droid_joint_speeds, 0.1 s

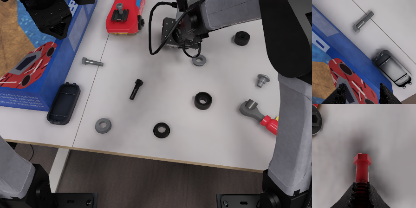R joints 21 116 71 -7 -5 24, 461 -37 35, 54 29 -79, 7 -95 -30, 12. L joints -4 96 91 -74 -2 51, 342 216 182, 18 2 -98, -81 -57 -17, 36. Camera -84 -3 555, 53 1 -85, 1 -100 -1

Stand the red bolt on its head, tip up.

[0.06, -0.02, 0.26, -0.71, -0.06, 0.53, 1.00, -0.15, 0.31, 0.07, 0.05, -0.12, 0.47, 0.61]
